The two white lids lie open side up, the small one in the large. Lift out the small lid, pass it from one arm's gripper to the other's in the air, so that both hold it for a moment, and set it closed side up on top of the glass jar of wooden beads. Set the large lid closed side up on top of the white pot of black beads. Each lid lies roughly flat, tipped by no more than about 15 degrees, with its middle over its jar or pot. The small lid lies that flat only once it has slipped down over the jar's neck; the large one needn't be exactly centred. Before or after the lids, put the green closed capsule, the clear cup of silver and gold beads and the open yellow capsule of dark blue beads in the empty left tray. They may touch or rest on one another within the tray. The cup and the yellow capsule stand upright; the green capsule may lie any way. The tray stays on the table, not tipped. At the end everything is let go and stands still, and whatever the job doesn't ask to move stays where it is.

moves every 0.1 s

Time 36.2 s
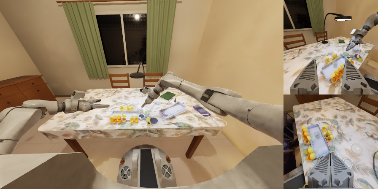C530 R495624406450583524546501589000e577559317 L422595384556542571579500438119e389569241 E500530

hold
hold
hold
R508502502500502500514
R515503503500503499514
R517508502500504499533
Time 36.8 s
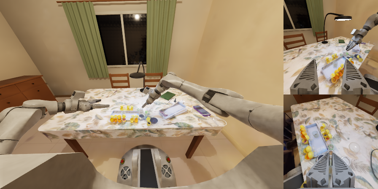C530 R498625408452583526548500588016e578560316 L422595384556542571579500438119e389569241 E500530

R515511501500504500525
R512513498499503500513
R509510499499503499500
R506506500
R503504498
